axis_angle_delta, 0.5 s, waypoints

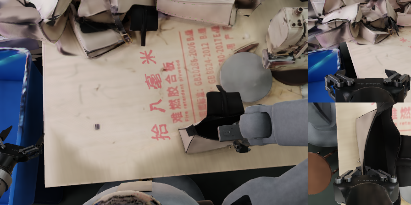R 210 -306 103, 1 0 -100, 100 0 1, 9. L 295 331 162, 76 -24 -60, -30 -95 1, 102. Camera 83 -38 1264, 23 -2 -97, -9 -100 0

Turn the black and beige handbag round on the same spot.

right position: 1.2 0.1 3.9; rotation: -0.01 0.04 1.00 7.3; gripper: 0.0
